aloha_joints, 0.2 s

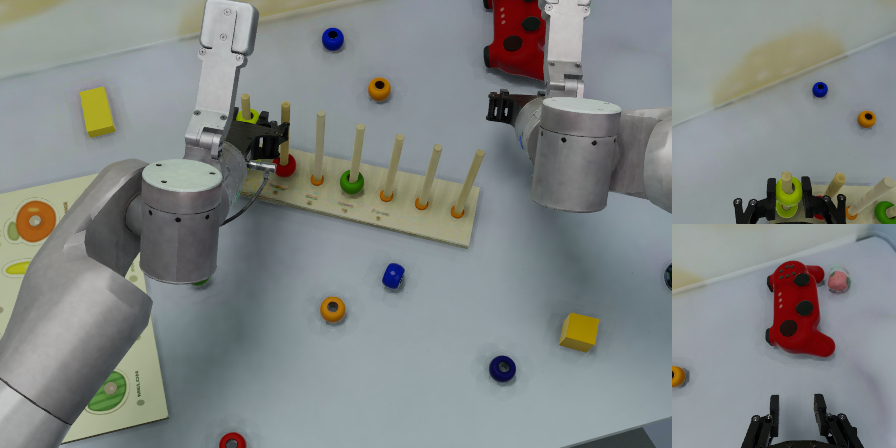R joints 85 46 -115 -97 128 -8 -58, 542 -287 75, 63 -24 -74, -36 -93 0, 33. L joints -50 23 61 -82 -72 41 33, 592 5 90, 69 -31 -65, -43 -90 -3, 24. Camera 131 44 842, 39 -12 -91, -28 -96 0
[-0.869, 0.401, 1.068, -1.434, -1.262, 0.711, 0.571, 0.35, 1.485, 0.805, -2.002, -1.693, 2.239, -0.132, -1.008, 0.47]

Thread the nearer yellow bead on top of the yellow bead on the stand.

[-0.860, 0.405, 1.076, -1.425, -1.251, 0.697, 0.561, 0.26, 1.485, 0.805, -2.002, -1.693, 2.239, -0.132, -1.008, 0.46]
